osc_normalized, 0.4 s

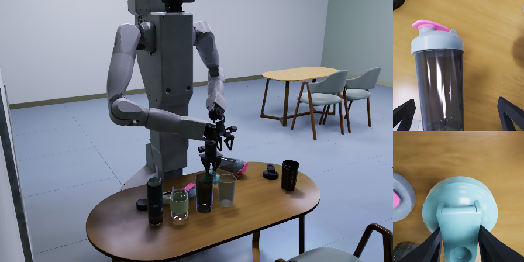R 415 45 107, 0 1 -100, 1 100 1, 38. L 267 225 137, 58 -3 -82, 28 -93 23, 88. Base. Head 0 64. Camera 1853 -802 932, -83 44 -34, 47 88 0

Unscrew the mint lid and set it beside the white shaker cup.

[-0.013, -0.022, -0.293, -0.017, 0.008, -0.004, 1.00, -0.175, 0.115, 0.027, -0.006, 0.168, 0.078, -0.99, 0.000, 0.000, 0.000, 0.000, 0.000]
